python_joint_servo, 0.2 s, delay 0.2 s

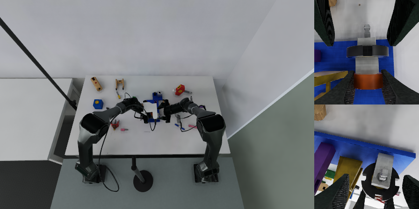R joints 16 113 -61 62 43 48, 346 -62 56, 14 66 -74, -97 -7 -24, 66. L joints -33 114 -74 -36 38 81, 339 -8 46, 13 -45 -88, -99 -8 -11, 34. Camera -120 -36 980, 50 -1 -87, 0 -100 1
right.servo_j([0.280, 1.974, -1.061, 1.089, 0.748, 0.829])
right.gripper.move(0.066)
left.servo_j([-0.582, 1.998, -1.297, -0.634, 0.655, 1.416])
left.gripper.move(0.034)

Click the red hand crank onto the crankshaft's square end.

right.servo_j([0.207, 1.810, -0.986, 1.007, 0.755, 0.801])
right.gripper.move(0.061)
left.gripper.move(0.030)
